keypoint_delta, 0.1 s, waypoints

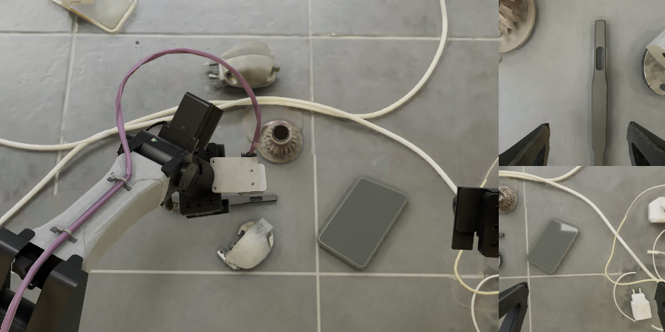R 288 637 157, 3 89 46, 100 -1 -5, 90. L -46 891 252, 34 94 9, 8 7 -99, 54. Camera 949, 0 95 31, 100 0 0

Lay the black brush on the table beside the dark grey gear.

L501513498502498500510498492
